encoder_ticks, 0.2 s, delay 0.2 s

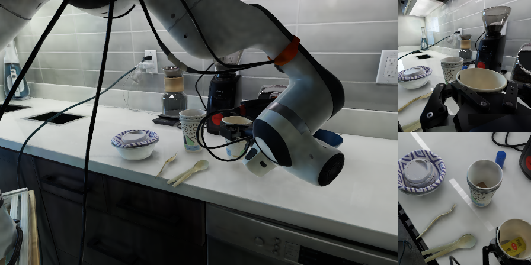R joints -25 50 -2 -91 76 79 39, 631 -16 126, 16 99 -2, 99 -16 -2, 82. Camera 158 -575 357, 50 80 -34, 84 -54 -2
1760,2615,2026,1011,2916,2949,2493,82

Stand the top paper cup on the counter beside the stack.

1752,2638,2026,1051,2893,2915,2493,82
